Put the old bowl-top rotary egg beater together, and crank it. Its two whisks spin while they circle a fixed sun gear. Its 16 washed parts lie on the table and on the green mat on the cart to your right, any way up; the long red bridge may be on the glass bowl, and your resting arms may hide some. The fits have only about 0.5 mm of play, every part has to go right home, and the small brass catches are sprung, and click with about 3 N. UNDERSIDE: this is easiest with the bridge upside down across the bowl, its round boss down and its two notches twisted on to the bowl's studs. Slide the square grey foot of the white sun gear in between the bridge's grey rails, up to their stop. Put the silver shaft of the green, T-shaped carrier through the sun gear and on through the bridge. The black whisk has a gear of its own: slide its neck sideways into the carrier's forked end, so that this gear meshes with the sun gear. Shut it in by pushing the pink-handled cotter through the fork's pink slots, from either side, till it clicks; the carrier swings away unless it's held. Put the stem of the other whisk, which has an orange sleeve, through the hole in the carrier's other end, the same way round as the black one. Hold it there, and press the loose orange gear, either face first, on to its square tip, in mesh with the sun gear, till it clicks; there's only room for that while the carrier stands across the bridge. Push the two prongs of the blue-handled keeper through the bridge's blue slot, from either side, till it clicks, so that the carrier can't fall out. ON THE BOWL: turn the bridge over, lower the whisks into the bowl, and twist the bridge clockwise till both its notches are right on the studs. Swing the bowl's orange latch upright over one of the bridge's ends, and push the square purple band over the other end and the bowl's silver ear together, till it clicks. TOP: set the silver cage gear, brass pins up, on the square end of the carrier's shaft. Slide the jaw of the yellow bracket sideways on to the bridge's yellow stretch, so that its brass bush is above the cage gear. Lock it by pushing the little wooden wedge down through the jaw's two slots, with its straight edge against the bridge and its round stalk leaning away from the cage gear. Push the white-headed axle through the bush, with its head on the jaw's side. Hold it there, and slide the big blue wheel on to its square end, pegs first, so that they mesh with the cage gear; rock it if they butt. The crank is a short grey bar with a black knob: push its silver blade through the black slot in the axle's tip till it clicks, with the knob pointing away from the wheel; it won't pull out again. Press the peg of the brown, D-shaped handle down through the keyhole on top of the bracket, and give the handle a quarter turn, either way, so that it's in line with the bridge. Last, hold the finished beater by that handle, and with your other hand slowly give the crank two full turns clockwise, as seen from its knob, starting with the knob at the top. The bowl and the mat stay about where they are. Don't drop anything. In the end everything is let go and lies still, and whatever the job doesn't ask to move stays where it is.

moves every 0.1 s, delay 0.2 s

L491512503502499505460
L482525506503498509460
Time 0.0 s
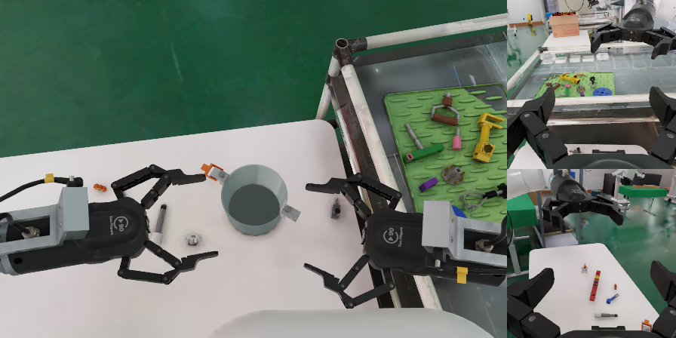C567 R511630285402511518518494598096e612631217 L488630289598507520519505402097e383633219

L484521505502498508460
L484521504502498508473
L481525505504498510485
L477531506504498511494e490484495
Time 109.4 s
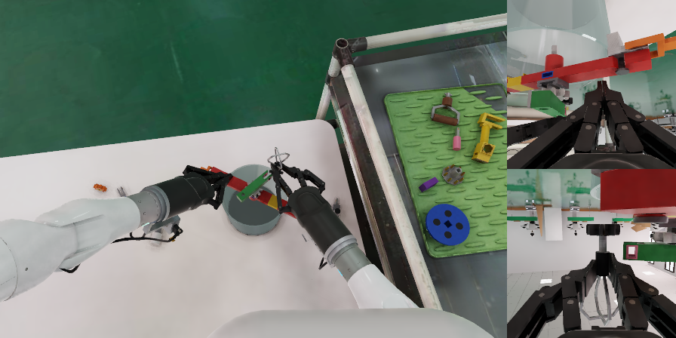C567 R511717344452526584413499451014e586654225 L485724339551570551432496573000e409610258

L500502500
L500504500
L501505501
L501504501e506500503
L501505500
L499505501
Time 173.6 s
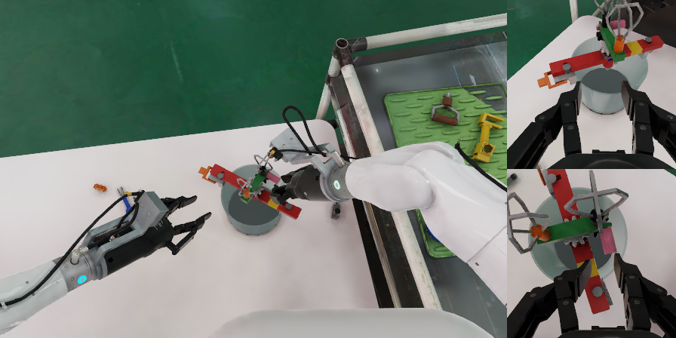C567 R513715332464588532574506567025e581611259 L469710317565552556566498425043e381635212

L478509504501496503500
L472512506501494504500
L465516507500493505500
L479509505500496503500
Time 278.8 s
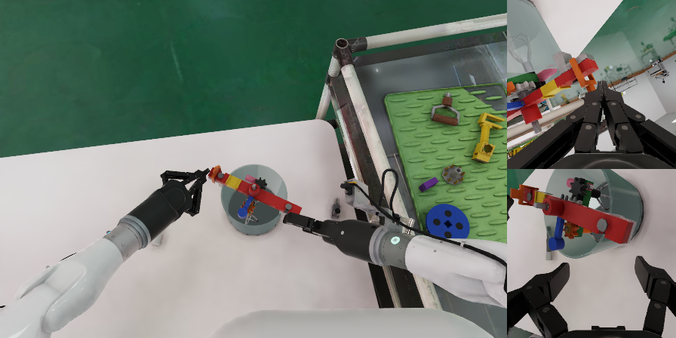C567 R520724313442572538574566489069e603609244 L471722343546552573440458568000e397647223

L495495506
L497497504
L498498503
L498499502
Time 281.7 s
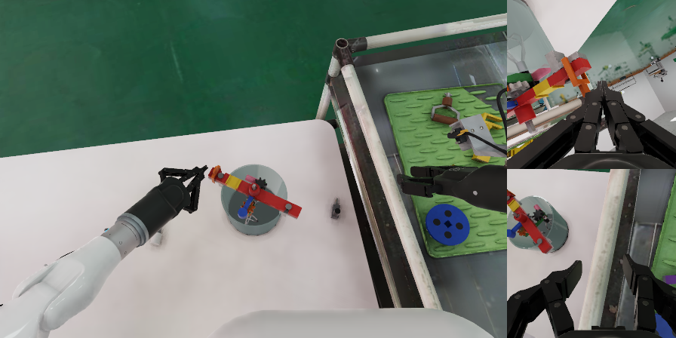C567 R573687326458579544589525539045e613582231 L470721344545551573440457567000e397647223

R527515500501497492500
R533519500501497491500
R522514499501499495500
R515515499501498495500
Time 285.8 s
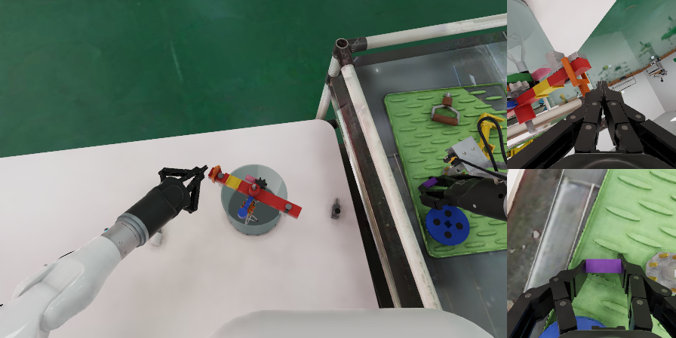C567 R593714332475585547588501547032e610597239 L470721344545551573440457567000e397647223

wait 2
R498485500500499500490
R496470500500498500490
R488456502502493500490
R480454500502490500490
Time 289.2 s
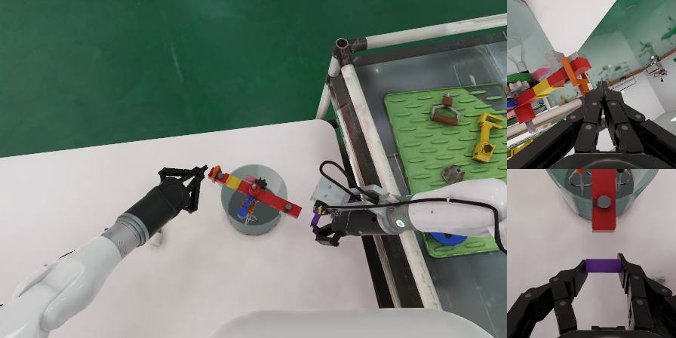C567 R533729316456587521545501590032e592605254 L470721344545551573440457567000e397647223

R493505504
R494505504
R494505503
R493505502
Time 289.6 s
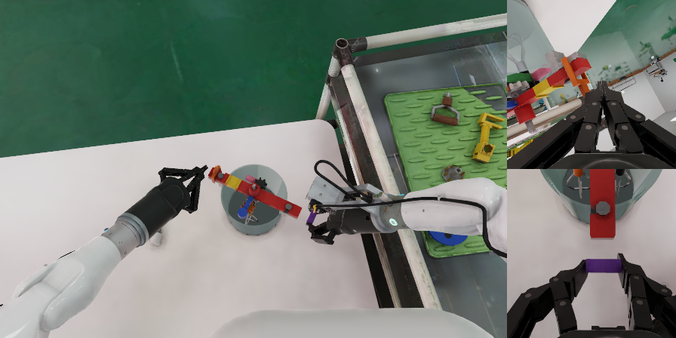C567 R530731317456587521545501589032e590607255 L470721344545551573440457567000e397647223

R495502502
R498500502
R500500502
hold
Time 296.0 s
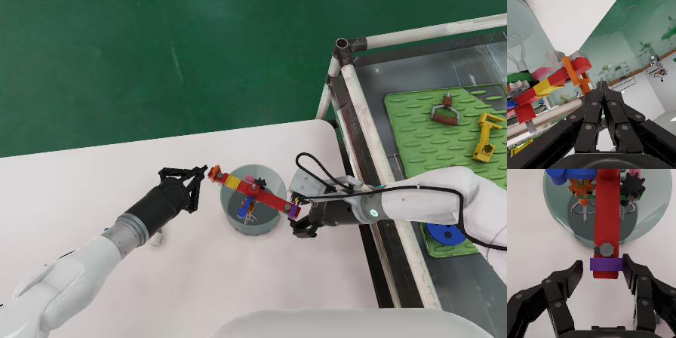C567 R521729320452585520542502591043e584609257 L470721344545551573440456567000e397647223

R505496502
hold
hold
R508486497
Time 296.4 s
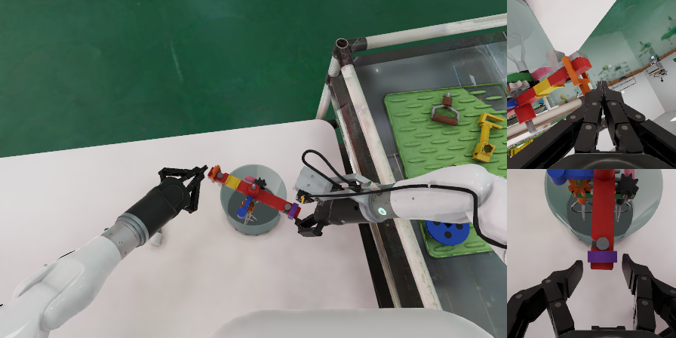C567 R523726320452585521542502591043e587606256 L470721344545551573440456567000e397647223

R515472493
R520457497502505500481
R522450499503509500481
R528449501504510500487
R535452503504510500500
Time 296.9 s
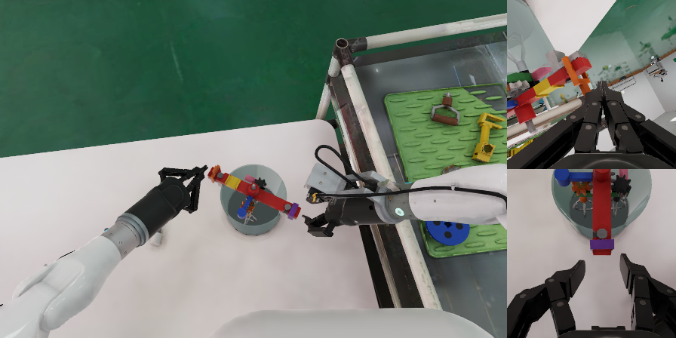C567 R528715318453585523546502589033e594596253 L470721344545551573440456567000e397647223

R542458503503510501500
R544461504503510501500
R542471502502509501500
R536478501502506501500e519498474
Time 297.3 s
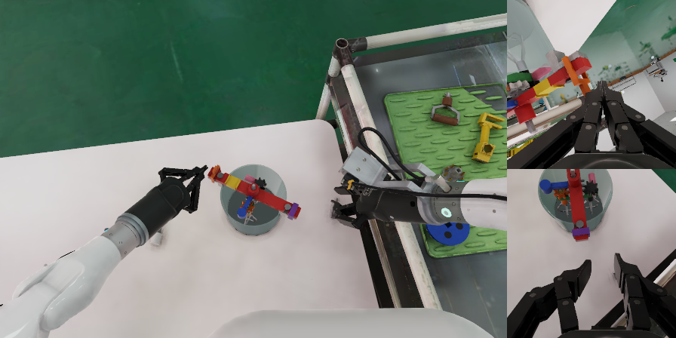C567 R542697319456584533558498582026e605582242 L470721344545551573440456567000e397647223

R534482501502506501500e517501476
R521488502501504501500
R521489503501504501500
R527488502501505501500
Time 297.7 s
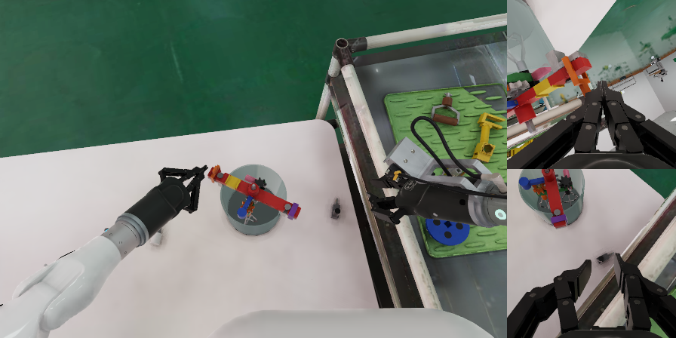C567 R557688320459582539566497575026e612579232 L470721344545551573440456567000e397647223

R536485504502507501500
R522490502502504501500
R523494502501504501500
R529494502501505502500
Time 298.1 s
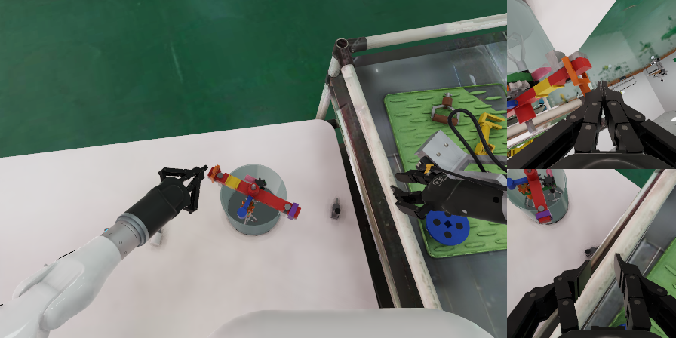C567 R567684321461581543570496571026e616580227 L470721344545551573440456567000e397647223

R537491504502507502500
R522495501501504501500
R522497502501504501500
R528496505502505502500
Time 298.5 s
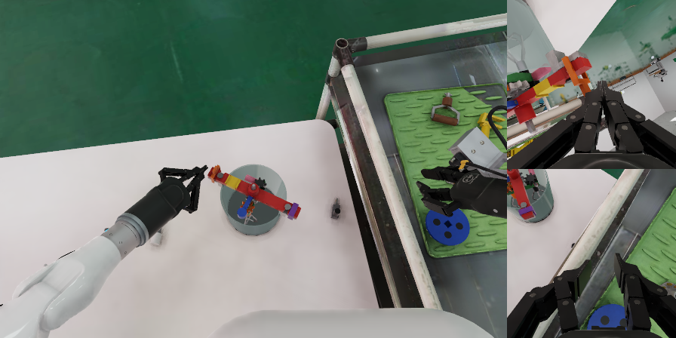C567 R578682322462580547574496567026e618581223 L470721344545551573440456567000e397647223

R538498505502507502500
R523500501501505502500
R521503502501505502500e504512494
R528506505502506502500
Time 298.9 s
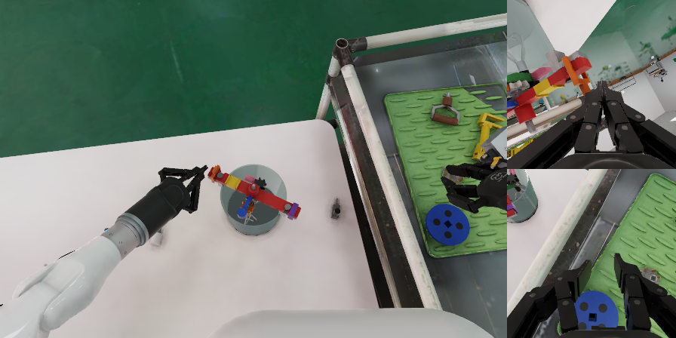C567 R589681323464578551579496562026e620584220 L470721344545551573440456567000e397647223

R538510504502507502500
R523507501501505502500
R518510503501506503500
R522516507503507503500
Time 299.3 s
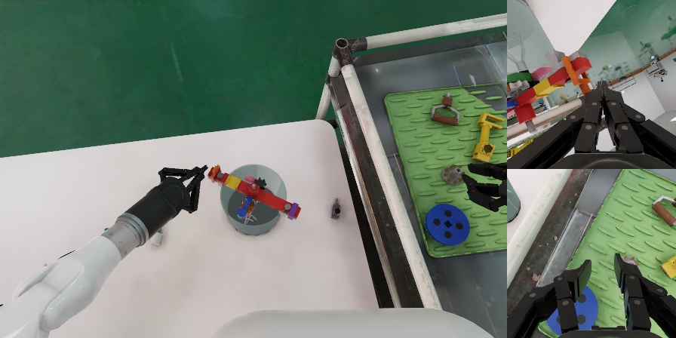C567 R600683325467576555583496556026e621589219 L470721344545551573440456567000e397647223

R531523507503509502500
R523526505502508503500
R513525506502506503500
R507523505501505502500
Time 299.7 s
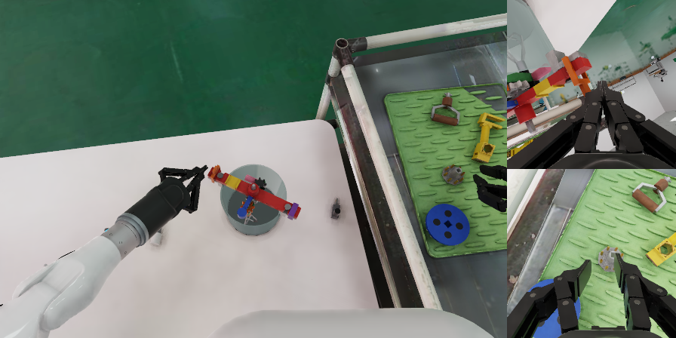C567 R609690328469573561588497548026e621594219 L470721344545551573440456567000e397647223

R504519505501504502500
R502510503501503501500
R500509503
R498508504
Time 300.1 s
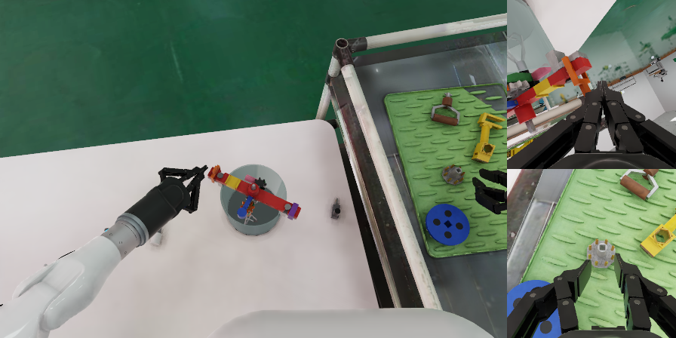C567 R612698330472571564591498542026e621600220 L470721344545551573440456567000e397647223

R500509504501501501500
R497507505
R499507503
R497507504
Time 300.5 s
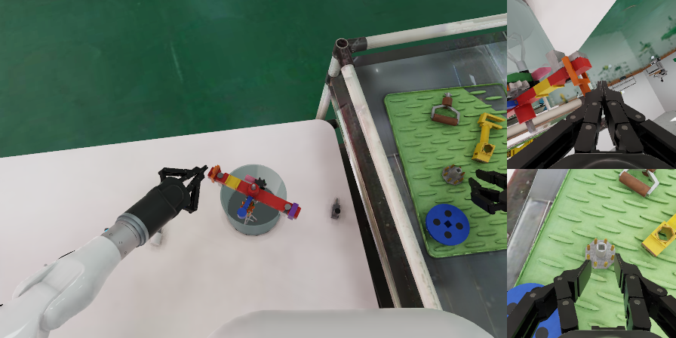C567 R612701331472570565592499540026e620603221 L470721344545551573440456567000e397647223

R497507504500501501500
R497505503
R499501502
hold
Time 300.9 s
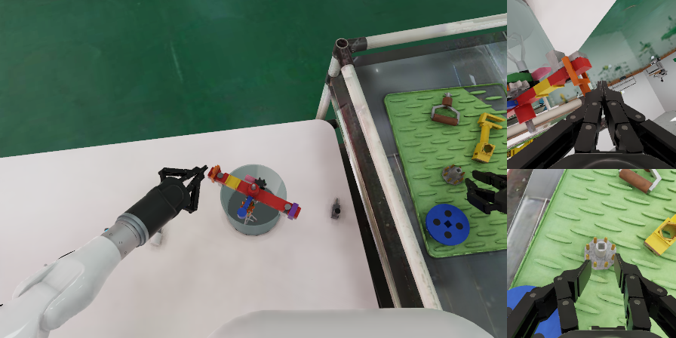C567 R612704332472570565592499540026e619604222 L470721344545551573440456567000e397647223

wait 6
R498504504
R496508508
R496507505
R495506504
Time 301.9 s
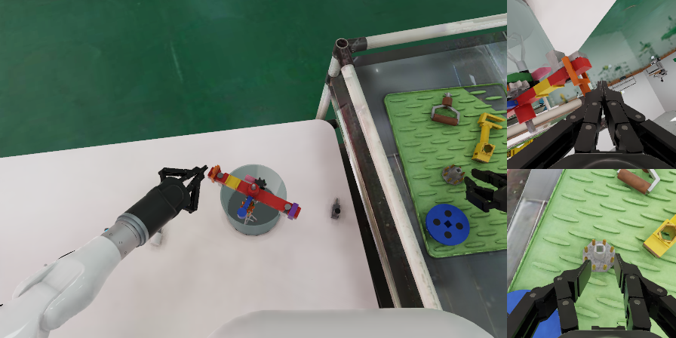C567 R612705334473570566592499539026e618606223 L470721344545551573440456567000e397647223

R497506505
R496506505501500500500
R496504502
R499505502
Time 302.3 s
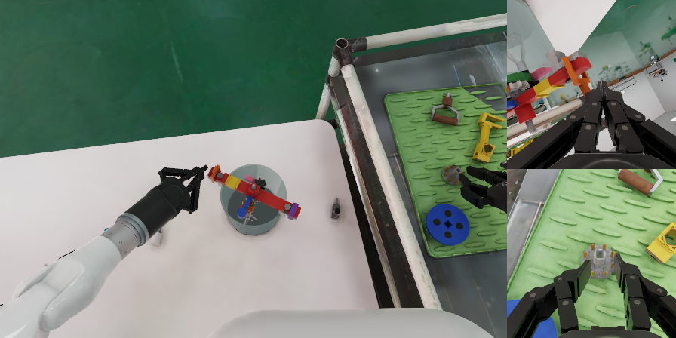C567 R610707336472570566592499539026e617608226 L470721344545551573440456567000e397647223

R500505504
R497506504
R495505503
R498503502
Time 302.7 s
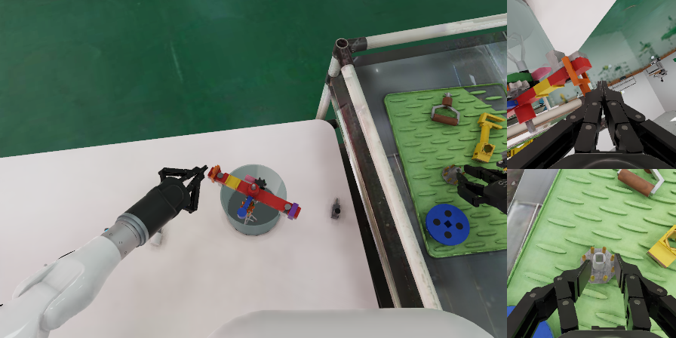C567 R610708337473569567592499539026e616609227 L470721344545551573440456567000e397647223

hold
R499501499500499500474
R499501499500499500475
R499501499500500500485
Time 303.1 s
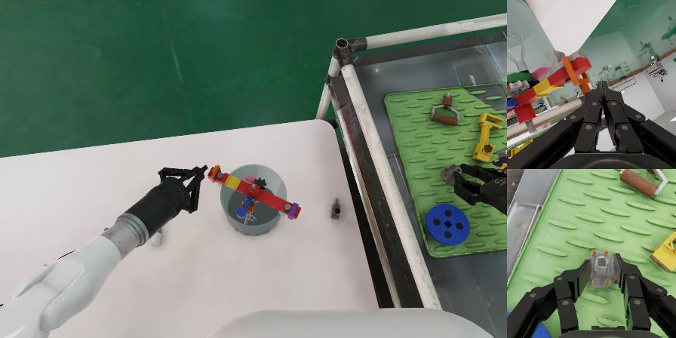C567 R610709338472569567592499539015e615611228 L470721344545551573440456567000e397647223

R499501499500500500488
R499500499500499500488
R499500499500499500488
R499501500
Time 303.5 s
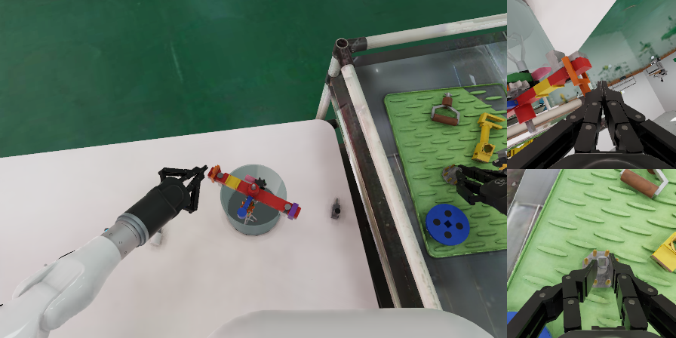C567 R610709338472569567592499539013e615611228 L470721344545551573440456567000e397647223

hold
hold
hold
R499485500 L496493492502502500540
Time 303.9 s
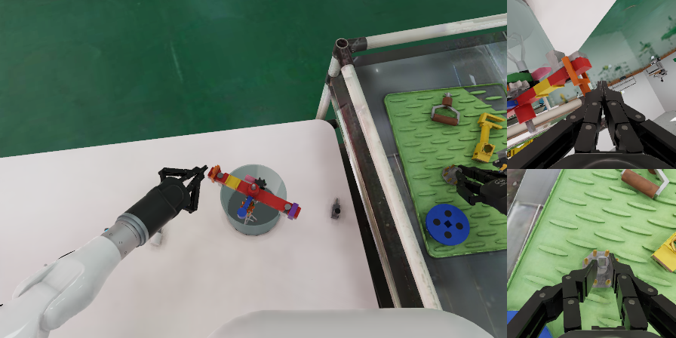C567 R610709338472569567592499539013e615610228 L470721344545551573440456567000e395646223

R498470500500499499490 L492487484503505500540
R502471502 L491490487502504500540
R499466501501496498490 L498481493505507499540
R487458497499492499490 L509472492509513497530
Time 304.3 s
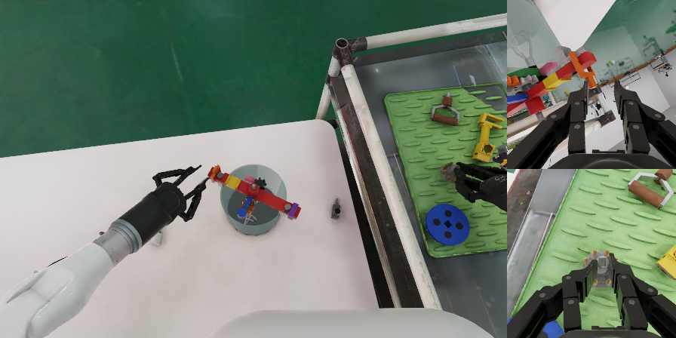C567 R607703338471569566591500541013e617605227 L468719340548550573443455568034e392641224

R471451501500491500490 L515461493512516498517e495460529
R463457501500491499490 L520456493513518499505e499472521
R462470499499492499490 L524461496511514498500
R468477501500494499490 L520472498509510499500
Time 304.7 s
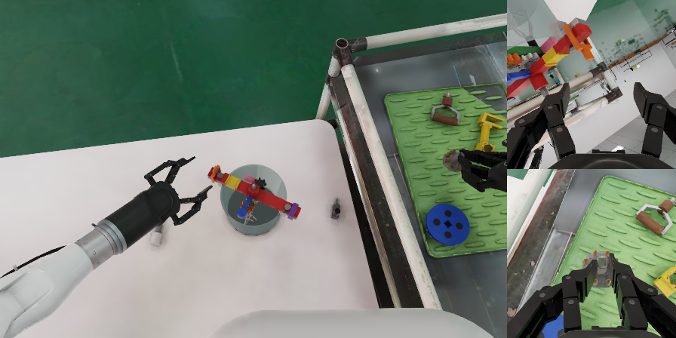C567 R599688337465570562587500549013e618596226 L472708337560540569451450572069e388628232

R469483500500494499490 L519476497507509499500
R481489501500496499490 L512484499504506499500
R481491501500497499490 L509486499504505499500
R474492499500496499490 L510486497505505499500
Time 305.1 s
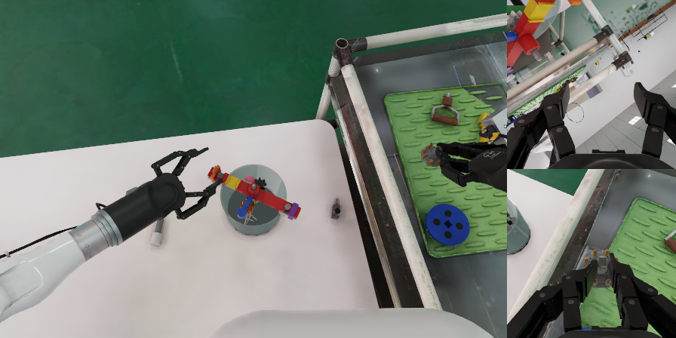C567 R585680336460571558582500557013e618589226 L479697336570532564461442572069e389625236

R464488500501494499490e498495502 L512482498505506498500
R479492502501497499490 L509488499503504499500
R479493502501497499490 L505495500
R473494501500497500490 L503499499
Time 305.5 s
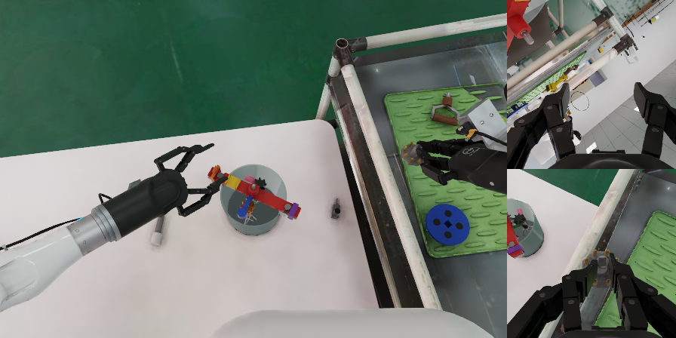C567 R574677335458572556579499561013e617586227 L482692336574527561464439571069e390624238

R464493501500495500490
R479496501500497499490
R479497501500497499490
R473498501500496499490
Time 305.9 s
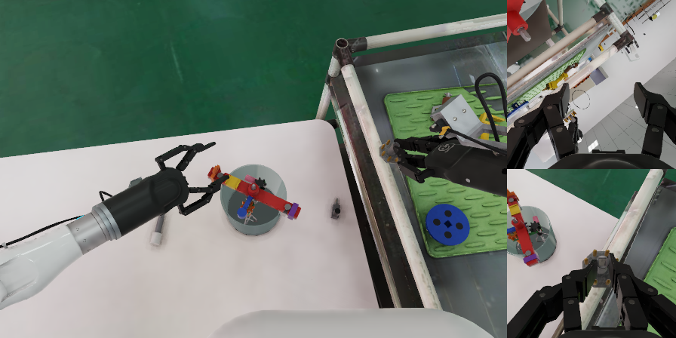C567 R562675335455572553576500565013e615584229 L482691336575527561465438570069e390624238

R463497500500495500490
R478498501500497500490
R479500501501497499490
R472501501501497499490
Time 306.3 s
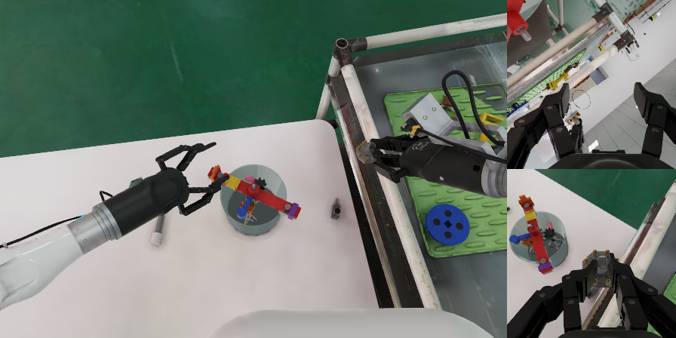C567 R552674335453572551573500568013e613582232 L483691336575527561465438570069e390624238

R462501500500495500490
R478500502500496500490e493502510
R479503501500497500490
R473506500500497499490
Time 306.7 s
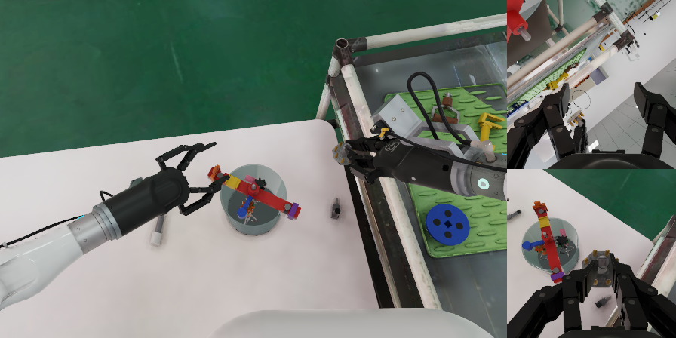C567 R540674334450572549570500572013e610581236 L483691336575527561465438570069e391624238

R463507499500495499490
R477505500500496500490
R479507500500497500490
R474510501500497500490
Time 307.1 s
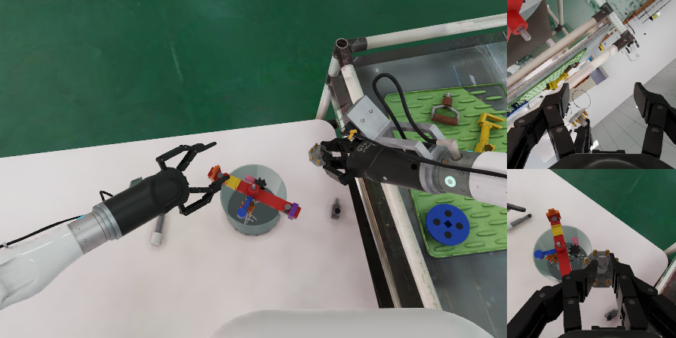C567 R528677334447572546565500576013e605581242 L483691336575526561465438570069e391624238

R464511500500495500490
R478508499500496500490
R479509501500496500490
R476514503500496500490
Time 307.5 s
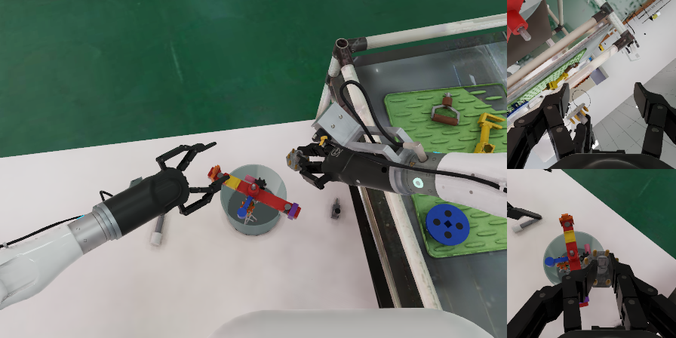C567 R518680333445572543562500578013e601583246 L483691336575526561465438570069e391624238

R467519500500495500490
R479511500500497500490
R483515501500496500490
R481521503501495500490e490528510
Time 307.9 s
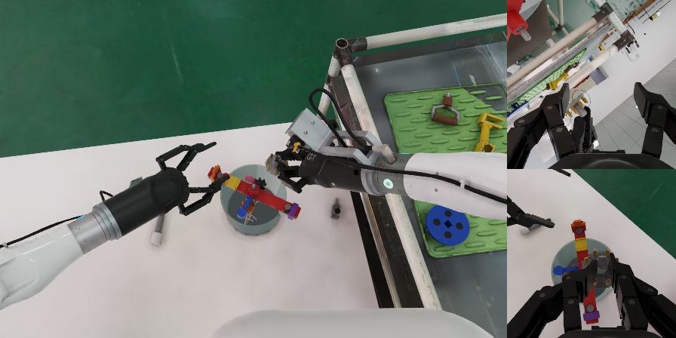C567 R509685333443572540557500582013e596588251 L483691336575526561465438570069e391624238

R475530498500494501490
R482532497500494501490
R491529499499496501490
R495525499499497501490
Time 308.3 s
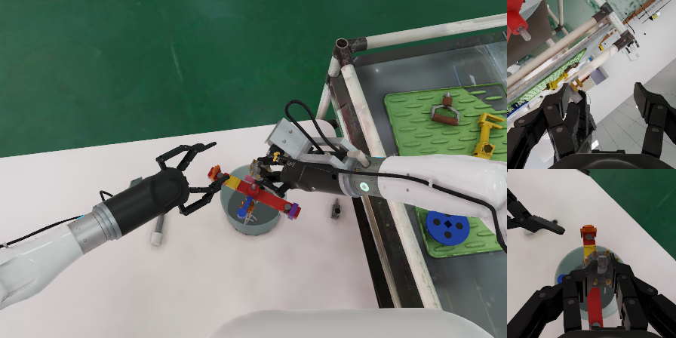C567 R501694333439570537551499586013e592597254 L483691336575526561465438570069e391624238

R494519500499497500490
R497511500
R498508500
R500509500
